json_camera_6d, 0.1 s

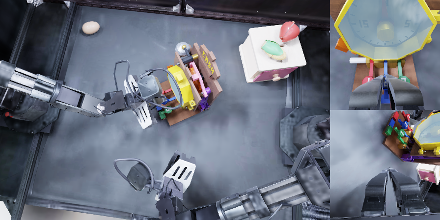R 33 125 593, 5 -50 86, 40 -78 -48, 0. L -7 -37 653, 71 -16 68, 40 89 -21, 0. Camera 718, -1 -23 -97
{"right": {"position": [0.033, 0.125, 0.593], "rotation": [-0.915, -0.370, -0.159, 0.400, -0.781, -0.479], "gripper": 0.000}, "left": {"position": [-0.007, -0.037, 0.653], "rotation": [0.574, -0.425, -0.700, 0.401, 0.891, -0.212], "gripper": 0.000}}

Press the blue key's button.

{"right": {"position": [0.034, 0.125, 0.593], "rotation": [-0.915, -0.370, -0.159, 0.399, -0.782, -0.479], "gripper": 0.000}, "left": {"position": [-0.008, -0.035, 0.654], "rotation": [0.574, -0.424, -0.701, 0.401, 0.891, -0.212], "gripper": 0.000}}
